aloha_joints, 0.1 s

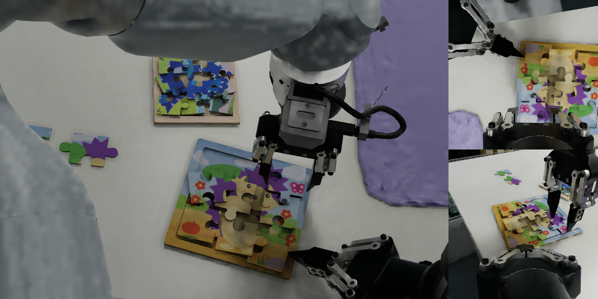R joints -35 34 -41 121 48 -22 12, 376 -2 13, 49 65 -57, 80 -60 0, 0. L joints -43 -78 101 -85 9 -33 43, 467 -3 21, -1 -5 -100, 23 97 -5, 48. Camera 6 195 851, 52 -13 -85, -7 -99 11
[-0.752, -1.362, 1.762, -1.487, 0.150, -0.570, 0.752, 0.53, -0.619, 0.585, -0.713, 2.110, 0.832, -0.377, 0.202, 0.00]

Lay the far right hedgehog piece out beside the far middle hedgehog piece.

[-0.715, -1.342, 1.724, -1.482, 0.174, -0.570, 0.787, 0.52, -0.618, 0.585, -0.714, 2.110, 0.836, -0.384, 0.202, 0.00]
